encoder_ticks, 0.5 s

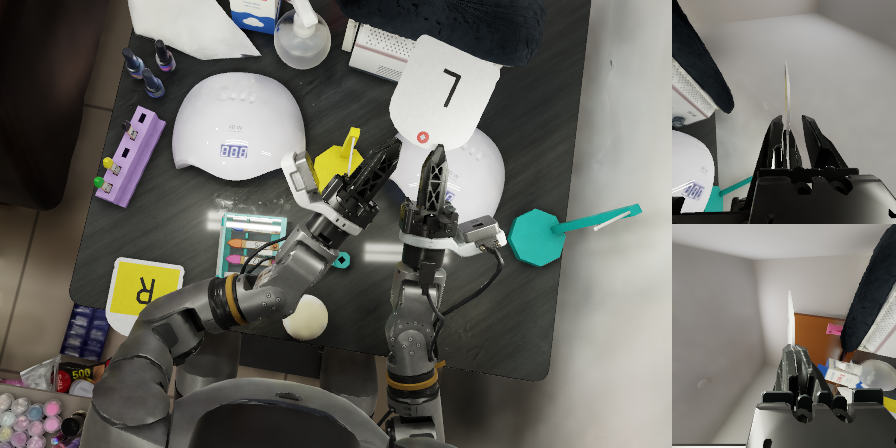R joints -3 -9 14 -25 93 -15 3, 337 -124 246, 92 10 37, 37 -1 -93, 3. L joints -32 10 -52 -9 -92 -34 6, 334 -72 248, 83 -45 35, -38 1 92, 20. Camera 146 30 859, 15 -9 -99, 17 -98 11
2014,1944,2206,1762,3101,1881,2081,3,1682,2160,1452,1949,1002,1661,2117,20

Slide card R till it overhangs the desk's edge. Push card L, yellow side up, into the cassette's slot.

2014,1944,2206,1762,3101,1881,2081,0,1657,2125,1498,2000,997,1704,2112,21
